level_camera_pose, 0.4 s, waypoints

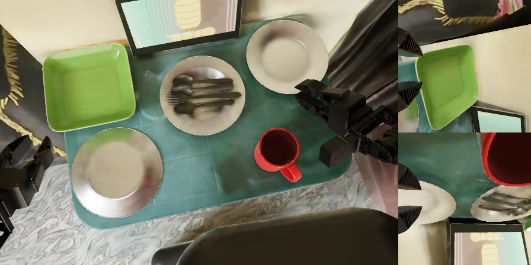R 241 719 298, -57 52 64, -20 -84 50, 22. L -327 648 155, 7 58 81, 100 -3 -7, 36. Camera 783, 0 96 26, 100 0 0
R560680324443552564480416550022 L418662289507558581600497493036

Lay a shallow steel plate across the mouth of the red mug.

R579684325441534573478406527021
